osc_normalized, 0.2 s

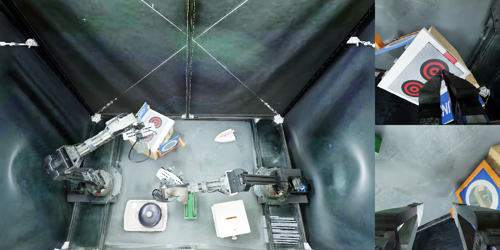R 49 56 137, 58 -17 -80, 54 81 22, 40. L 196 228 232, 2 -1 -100, -31 95 -2, 0. Camera -219 12 1231, 44 -1 -90, 1 -100 1

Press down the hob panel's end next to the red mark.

[0.070, -0.027, 0.166, 0.055, 0.001, 0.046, -0.20, 0.011, 0.009, -0.123, -0.002, -0.001, -0.015, 1.00]
